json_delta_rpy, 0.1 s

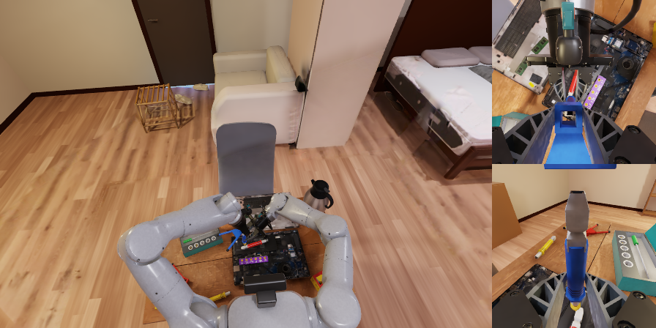R 382 44 164, -44 79 -44, 88 48 0, 18. L 381 47 269, 13 -23 -96, -87 -49 0, 28. Camera -90 41 1251, 66 -3 -75, -9 -100 -3

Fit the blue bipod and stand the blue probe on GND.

{"right": {"grip": 0.00}, "left": {"position": {"x": -0.2, "y": -0.7, "z": -5.6}, "rotation": {"roll": -0.1, "pitch": 0.1, "yaw": 0.0}, "grip": 0.00}}
